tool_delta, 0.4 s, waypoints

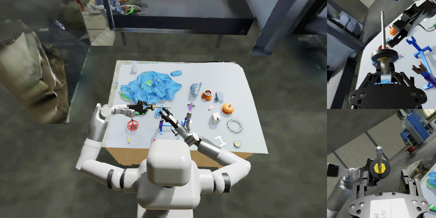R 3 933 542, -70 -40 59, 31 58 75, 60. L -87 923 571, 97 16 21, 3 72 -69, 16. Camera 1243, 1 86 51, 100 -1 0

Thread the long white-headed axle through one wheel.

R500490481505497484499 L468511446495494484484
